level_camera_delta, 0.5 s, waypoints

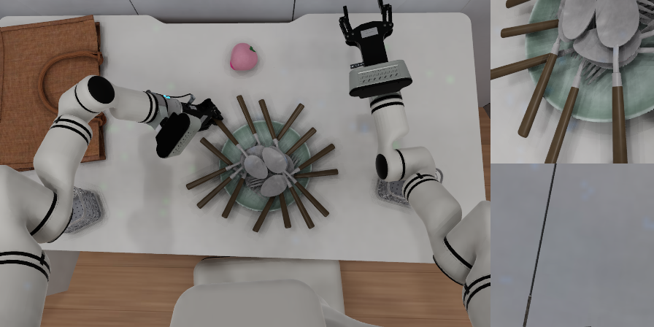R 190 708 443, -13 5 99, 96 -24 14, 62. L -121 856 266, 51 84 15, -65 50 -57, 12. Camera 889, -6 98 18, 100 6 0

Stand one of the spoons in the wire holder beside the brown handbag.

L498437501501501500488
